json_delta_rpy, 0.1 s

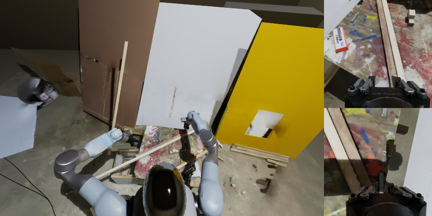R 709 -272 40, 17 9 -98, 98 2 18, 18. L 505 197 132, 13 -48 -87, -96 -26 0, 36. Camera -49 10 1250, 66 -3 -75, -5 -100 0

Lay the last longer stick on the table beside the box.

{"right": {"position": {"x": 0.3, "y": -0.8, "z": 1.3}}, "left": {"grip": 0.36}}
